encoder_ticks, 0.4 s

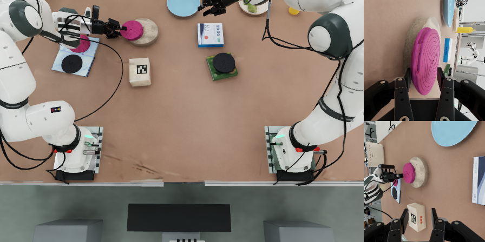R joints 27 24 -1 -104 67 132 -20, 584 -88 243, 1 77 -64, -1 -64 -77, 43. L joints 16 49 -15 -102 -72 119 56, 627 338 48, 10 -92 -39, 4 -39 92, 46. Camera -230 13 1121, 29 0 -96, 0 -100 0
2354,2318,2038,861,2809,3551,1821,43,2233,2609,1881,887,1225,3407,2684,46

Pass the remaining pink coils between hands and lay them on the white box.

2354,2318,2038,861,2809,3551,1821,44,2224,2621,1883,904,1223,3423,2671,46
